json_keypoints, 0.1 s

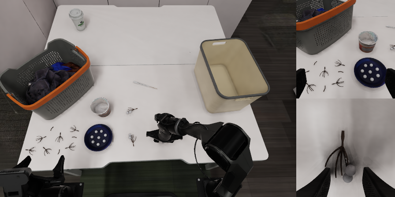R 226 -111 19, -2 -2 -100, -13 -99 2, 39. L 104 305 268, 88 0 -47, -1 -100 -2, 100. Camera -2 -2 866, 48 -5 -88, -3 -100 3
{"right": {"points": [228.3, -108.6, 138.8, 229.7, -82.0, 18.2, 222.0, -140.5, 19.6]}, "left": {"points": [-1.9, 305.5, 324.4, 103.3, 245.3, 267.1, 104.9, 365.1, 269.4]}}

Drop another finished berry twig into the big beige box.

{"right": {"points": [230.2, -108.6, 135.2, 232.6, -81.1, 14.7, 224.5, -139.9, 15.8]}, "left": {"points": [-1.9, 305.4, 324.5, 103.3, 245.2, 267.2, 105.0, 365.0, 269.5]}}
